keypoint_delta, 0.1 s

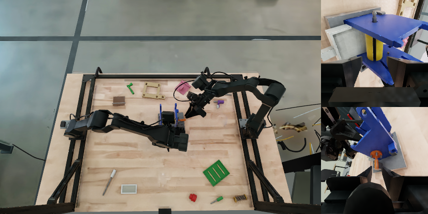R 151 948 385, -68 50 -54, -4 71 71, 22. L 58 932 332, 23 70 67, -3 -69 73, 43. Camera 1027, 1 91 42, 100 -1 0

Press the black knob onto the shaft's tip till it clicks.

R500500500500497497500503503 L500497497499503498499497504
